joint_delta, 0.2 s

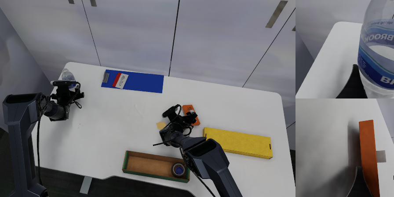R joints 37 162 -102 90 -53 -108, 504 -127 39, 74 -42 -53, 26 -55 79, 46. L joints 16 145 -70 0 -45 2, 522 465 86, 84 25 -48, 27 -96 -4, 54. Camera 17 -16 958, 51 10 -85, 19 -98 0

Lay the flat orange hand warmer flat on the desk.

R500500500500500500499 L525561403503472476489
